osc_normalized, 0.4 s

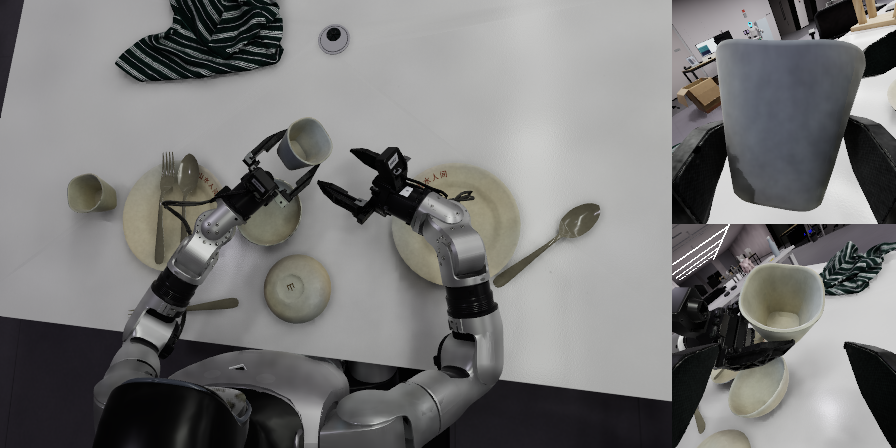R 337 -75 147, 49 86 -13, 71 -48 -52, 77. L 370 -10 134, 70 -71 -6, -68 -65 -34, 61. Camera 145 -202 850, 15 18 -97, 4 -98 -18

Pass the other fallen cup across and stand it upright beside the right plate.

[0.068, 0.184, -0.052, 0.080, 0.039, -0.232, -1.00, 0.000, 0.000, 0.000, 0.000, 0.000, 0.000, 0.46]
